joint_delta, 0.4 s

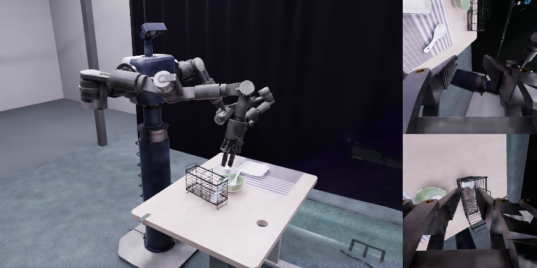R joints -6 105 48 -17 27 109 43, 585 -171 197, -9 -30 -95, -33 -89 31, 30. L joints -112 -74 94 -95 -93 109 -24, 403 229 191, -27 -89 -37, -6 -37 93, 48. Camera 1173 -1250 781, -52 78 -34, 83 56 0

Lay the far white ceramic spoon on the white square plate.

R502513491553510464501501 L500500500500500500500502
